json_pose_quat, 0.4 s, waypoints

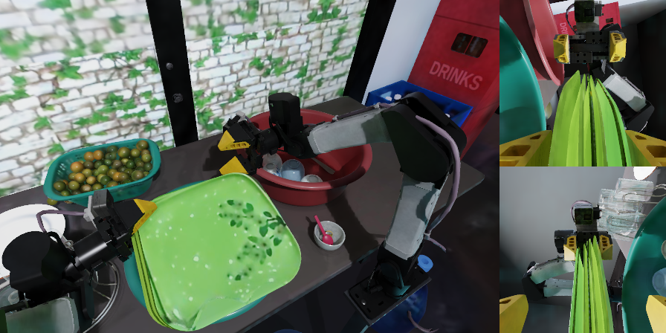R 345 -53 260, -4 100 -4, 17 -3 -99, 81. L 283 128 238, 21 -98 6, -17 2 99, 46. Camera -87 117 651, 65 -36 -67, -48 -88 0
{"right": {"position": [0.345, -0.053, 0.260], "rotation": [0.692, -0.716, -0.076, -0.043], "gripper": 0.081}, "left": {"position": [0.283, 0.128, 0.238], "rotation": [0.713, 0.687, 0.018, 0.137], "gripper": 0.046}}

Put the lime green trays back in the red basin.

{"right": {"position": [0.324, -0.045, 0.254], "rotation": [0.692, -0.716, -0.078, -0.044], "gripper": 0.082}, "left": {"position": [0.282, 0.129, 0.237], "rotation": [0.713, 0.687, 0.021, 0.138], "gripper": 0.002}}
